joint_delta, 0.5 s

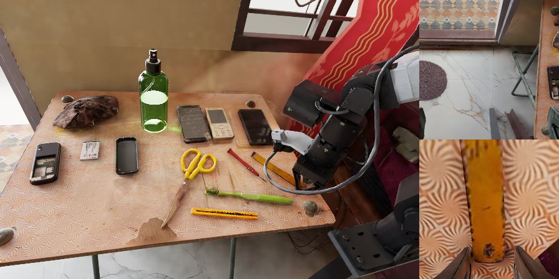R joints 35 77 34 -48 1 1, 146 -301 13, -1 -3 -100, 57 -82 2, 35. L joints 14 77 98 -84 6 11, 272 446 309, 46 0 -89, 2 -100 1, 98. Camera -84 33 402, 68 -27 -68, -24 -96 14

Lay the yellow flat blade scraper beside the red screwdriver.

R474450655301491477510 L500500500500500500501
